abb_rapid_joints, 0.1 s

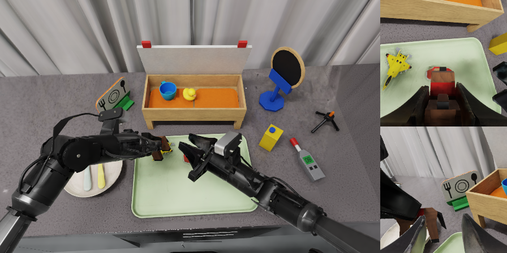R joints 41 74 -37 -22 -33 37, 282 2 199, 62 79 -4, 74 -59 -32, 33. L joints -22 71 -69 -24 53 -9, 281 91 192, 45 -53 -72, -24 -84 48, 24. Camera 4 -2 722, 53 0 -85, -2 -100 -1
T_ROB_R: MoveAbsJ [41.5,74.1,-37.4,-21.9,-33.1,37.1], vmax, fine, tool0;
T_ROB_R: g_MoveTo 32.9;
T_ROB_L: MoveAbsJ [-22.4,71.1,-68.9,-23.8,52.6,-9.5], vmax, fine, tool0;
T_ROB_L: g_MoveTo 23.9;

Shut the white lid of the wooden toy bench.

T_ROB_R: MoveAbsJ [37.3,73.7,-41.9,-27.5,-24.8,41.1], vmax, fine, tool0;
T_ROB_R: g_MoveTo 33.7;
T_ROB_L: g_MoveTo 17.8;
